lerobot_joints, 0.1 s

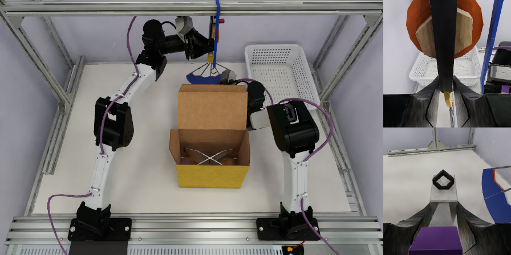R joints 15 126 65 72 -61 9, 442 -27 156, 22 97 9, 98 -22 -1, 34. L joints -21 141 132 26 63 -7, 537 -60 319, 9 -99 12, -99 -11 -13, 18. Camera -167 1 954, 51 1 -86, 0 -100 -1
{"right_j1.pos": 15.2, "right_j2.pos": 126.2, "right_j3.pos": 64.7, "right_j4.pos": 71.8, "right_j5.pos": -61.4, "right_j6.pos": 9.0, "right_grip.pos": 40, "left_j1.pos": -21.1, "left_j2.pos": 141.4, "left_j3.pos": 132.3, "left_j4.pos": 25.9, "left_j5.pos": 63.3, "left_j6.pos": -6.8, "left_grip.pos": 21}

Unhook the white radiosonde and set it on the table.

{"right_j1.pos": 16.9, "right_j2.pos": 130.7, "right_j3.pos": 67.3, "right_j4.pos": 73.0, "right_j5.pos": -59.4, "right_j6.pos": 8.5, "right_grip.pos": 0, "left_j1.pos": -20.7, "left_j2.pos": 143.3, "left_j3.pos": 132.7, "left_j4.pos": 24.6, "left_j5.pos": 64.1, "left_j6.pos": -7.7, "left_grip.pos": 0}
